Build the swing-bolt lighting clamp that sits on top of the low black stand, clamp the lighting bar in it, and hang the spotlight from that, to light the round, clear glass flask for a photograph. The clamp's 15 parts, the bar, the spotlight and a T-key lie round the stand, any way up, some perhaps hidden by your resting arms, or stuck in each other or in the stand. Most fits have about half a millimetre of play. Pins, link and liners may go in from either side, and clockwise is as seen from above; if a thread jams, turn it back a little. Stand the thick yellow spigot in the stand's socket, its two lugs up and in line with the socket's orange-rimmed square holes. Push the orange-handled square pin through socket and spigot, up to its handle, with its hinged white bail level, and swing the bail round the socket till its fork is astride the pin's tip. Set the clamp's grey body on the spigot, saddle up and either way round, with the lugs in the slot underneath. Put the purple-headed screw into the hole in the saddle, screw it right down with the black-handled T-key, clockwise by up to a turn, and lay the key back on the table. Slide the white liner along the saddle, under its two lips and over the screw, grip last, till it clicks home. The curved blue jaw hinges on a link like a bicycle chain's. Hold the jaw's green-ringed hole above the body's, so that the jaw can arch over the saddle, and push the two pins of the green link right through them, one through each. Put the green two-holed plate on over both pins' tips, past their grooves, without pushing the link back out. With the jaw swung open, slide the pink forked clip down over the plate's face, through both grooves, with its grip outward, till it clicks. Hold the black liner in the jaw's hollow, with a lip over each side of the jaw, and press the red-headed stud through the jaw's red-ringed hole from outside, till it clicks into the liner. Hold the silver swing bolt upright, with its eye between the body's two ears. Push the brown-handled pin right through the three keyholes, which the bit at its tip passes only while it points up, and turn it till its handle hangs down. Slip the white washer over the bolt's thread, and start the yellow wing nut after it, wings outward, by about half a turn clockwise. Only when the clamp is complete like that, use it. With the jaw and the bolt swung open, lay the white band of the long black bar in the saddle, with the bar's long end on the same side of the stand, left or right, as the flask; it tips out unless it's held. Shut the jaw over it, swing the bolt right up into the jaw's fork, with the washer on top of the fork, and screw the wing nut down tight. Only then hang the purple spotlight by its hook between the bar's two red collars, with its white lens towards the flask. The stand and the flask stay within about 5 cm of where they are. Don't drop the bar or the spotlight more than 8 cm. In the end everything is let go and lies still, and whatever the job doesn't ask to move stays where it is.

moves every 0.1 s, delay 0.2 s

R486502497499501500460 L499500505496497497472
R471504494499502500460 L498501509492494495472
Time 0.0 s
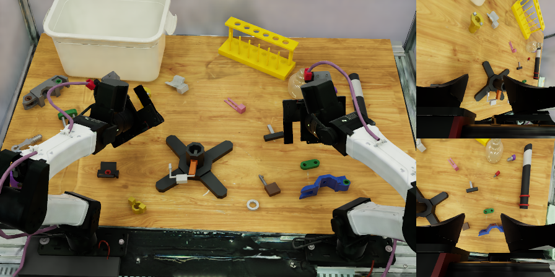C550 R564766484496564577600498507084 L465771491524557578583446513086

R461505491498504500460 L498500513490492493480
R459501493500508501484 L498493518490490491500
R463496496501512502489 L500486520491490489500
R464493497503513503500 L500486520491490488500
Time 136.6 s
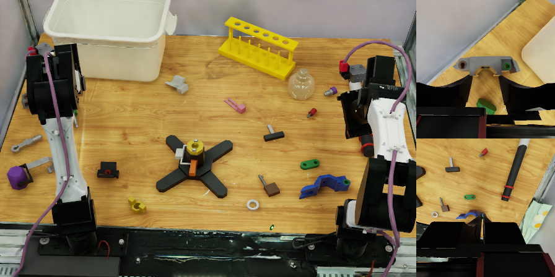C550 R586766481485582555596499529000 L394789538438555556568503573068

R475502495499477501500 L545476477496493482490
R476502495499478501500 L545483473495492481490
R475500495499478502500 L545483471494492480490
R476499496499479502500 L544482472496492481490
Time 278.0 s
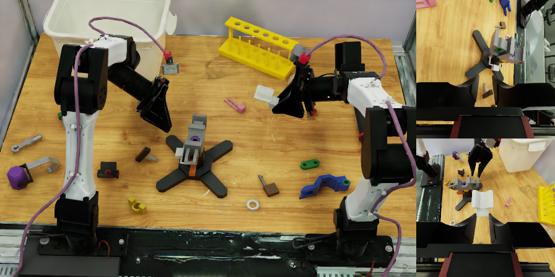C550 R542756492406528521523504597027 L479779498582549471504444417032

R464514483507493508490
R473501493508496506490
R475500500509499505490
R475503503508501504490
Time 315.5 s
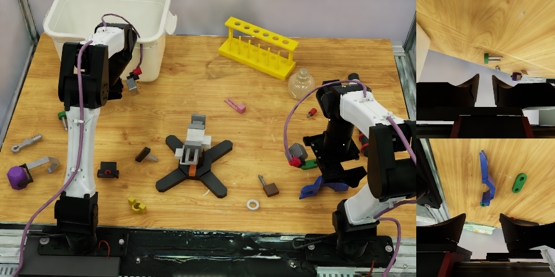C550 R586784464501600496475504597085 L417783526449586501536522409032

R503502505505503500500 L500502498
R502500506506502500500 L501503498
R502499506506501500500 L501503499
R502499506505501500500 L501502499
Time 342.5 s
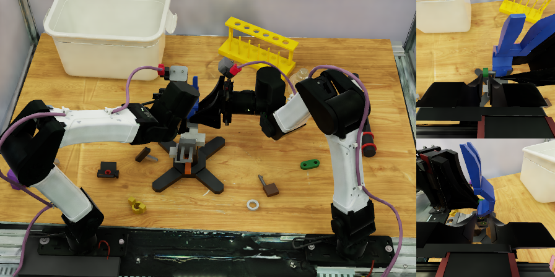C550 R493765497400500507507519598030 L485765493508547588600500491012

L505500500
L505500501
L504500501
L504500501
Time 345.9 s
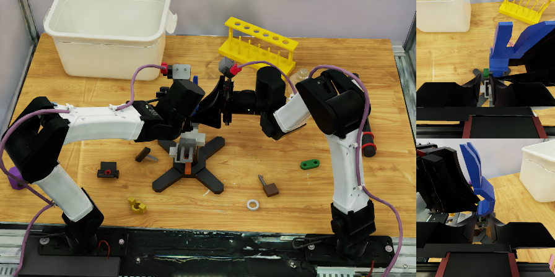C550 R493765497400501508508519598030 L486764493507547588600499493023

hold
L500499495
L500497492
L499496490
L498494488
L498493487
L495492488
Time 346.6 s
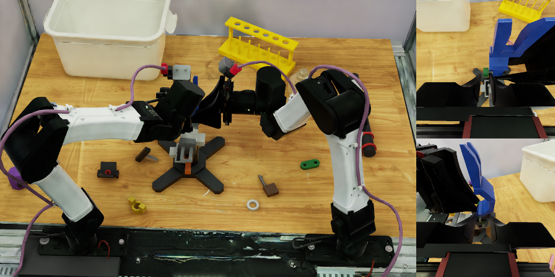C550 R493765497400501507507519598030 L487764492509548587600498491023

R502500501 L489493491500495502500
R503500502 L486494495501494503500
R503500502 L486494498501494503500
R502500502 L487494500502494503500
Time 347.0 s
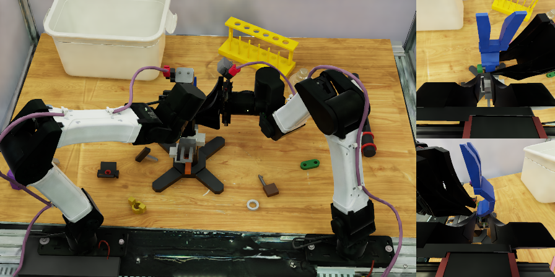C550 R492765497400501507507519598030 L489764488513549586599496487023

L487493501502494503500
L487493501502494503500
L487493502502494503500
L489492502503494502500
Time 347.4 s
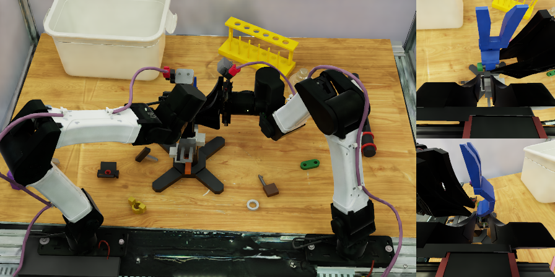C550 R492765497400501507507519598030 L489764488513550586599496487023

L491492503503495502500
L494492504503496501500
L497493503502497500500
L500495503
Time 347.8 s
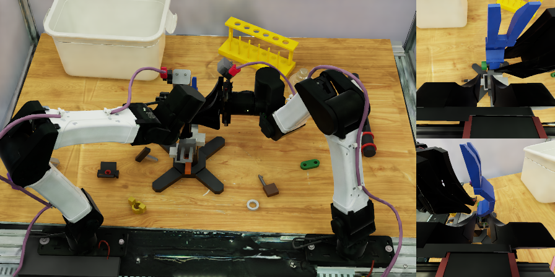C550 R492765497400500507507519598030 L486763488508549587600499491023

L501497502
hold
hold
hold
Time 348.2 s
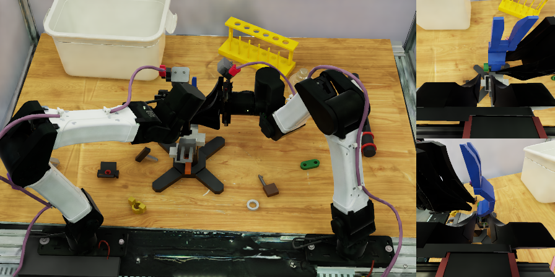C550 R492765497400500507507519598030 L486762488507548587600499493023

L496488505497502502477
L491475511494504503477
L484476516489508505485
L477487519485511507500
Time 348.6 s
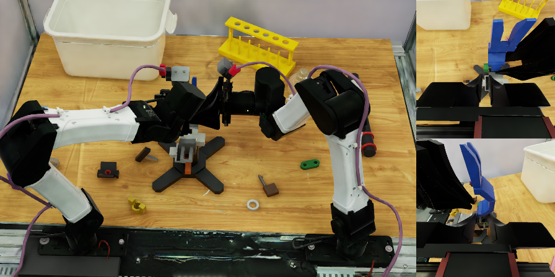C550 R492765497400500507507519598030 L486759489507549587600498493000

L474509514482515508500
L478523509481519508500
L484534505483520506500
L489538505485520504500
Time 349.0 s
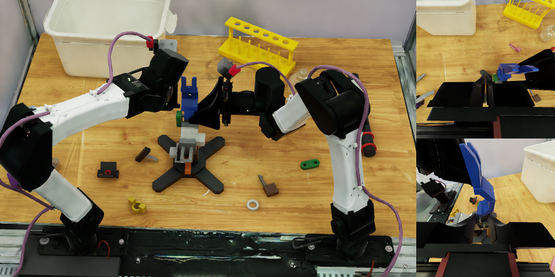C550 R492765497400500507507519598030 L476753498508558581600499491000

L494543503488519502500
L497548501490516501500
L502540498493513501500
L512528497496511499500
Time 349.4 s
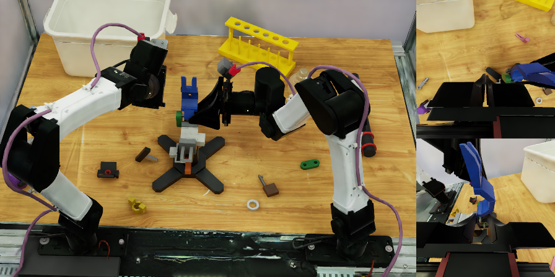C550 R492765497400500507507518598030 L470762500514568572598500480000

L518519496498509499500
L520516495498507499500
L520516492497506500500
L518516492497505500500
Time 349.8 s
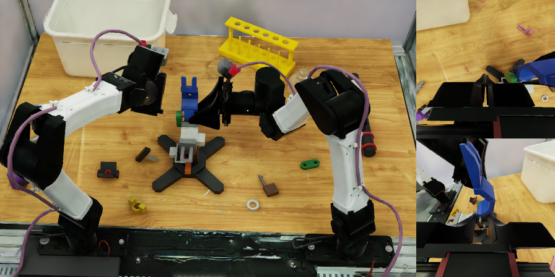C550 R492765497400500507507518598030 L472765500518568571597499476000

L512513495498503499500
L510511497
L510510497
L511510496
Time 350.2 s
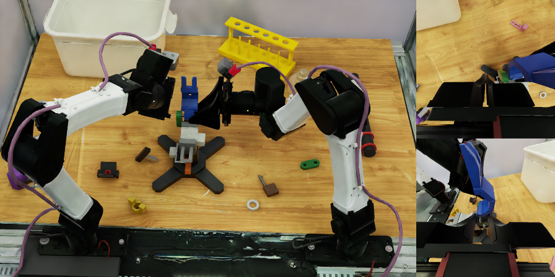C550 R492765497400500507507518598030 L476766498521569569596499472000

L512510496
L509509498
L507508499
L505507500
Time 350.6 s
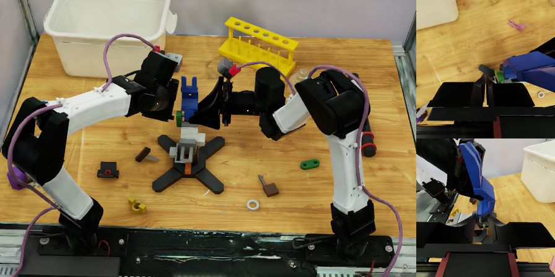C550 R492765497400500507507518598030 L479767497521569569596499472000

L504506501
L504506501
L504506501
L504506500
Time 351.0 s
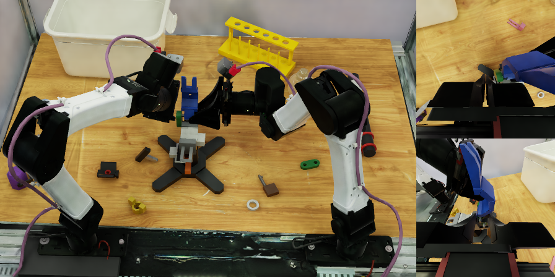C550 R492765497400500507507518598030 L479767497520569569596499473000

L503505499
L502503499
L501504498
L500504497
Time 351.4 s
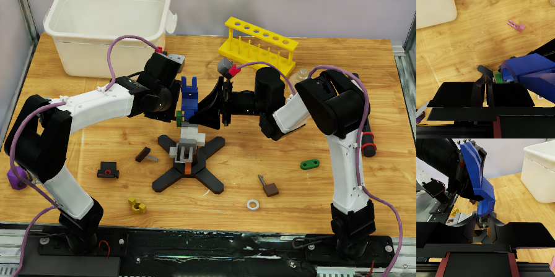C550 R492765497400500507507518598030 L480767498521569570596498472000

L499505497
L499504497
L499503498
L500502499
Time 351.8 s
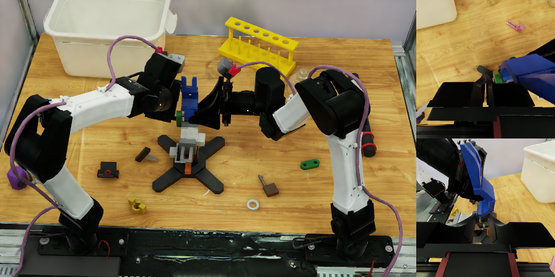C550 R492765497400500507507518598030 L480768498521569569596498472000

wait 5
L503500499
L506501498499501500500
L509500497
L510499498
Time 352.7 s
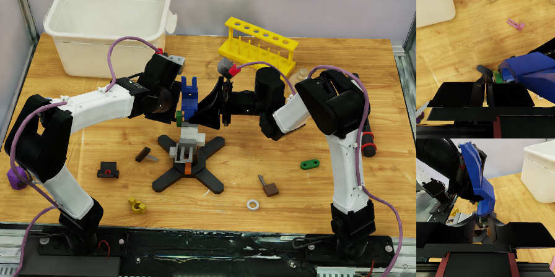C550 R492765497400500507507519598030 L481769497522570568596498471000

L509497500
L509496500
L511496500
L511496500
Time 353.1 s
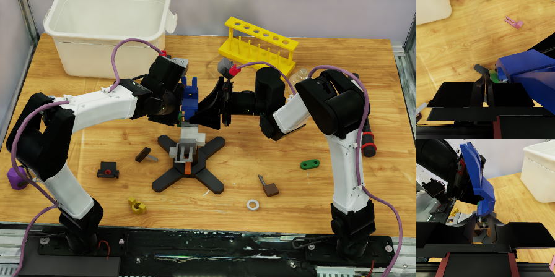C550 R492765497400501507507519598030 L482770496522570568596497472000

L510496500
R499500498 L509496499
L508496498500503501500
L508496498500503501500
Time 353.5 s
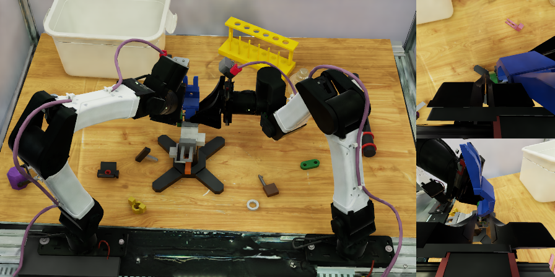C550 R493765497400500508508519598030 L483770497520569569597498475000

L508496498500503501500
L508496498499504500500
R498500498 L507496497499504500500
R498500498 L506497497499504500500
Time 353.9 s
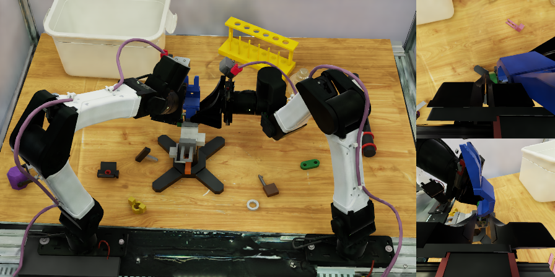C550 R493765498400500508508518598030 L483770497519570569597499475000

R498500498 L506497498500504499500
R498500498 L506497498500503499500
R498500499 L506497499500503499500
L505498499500503499500
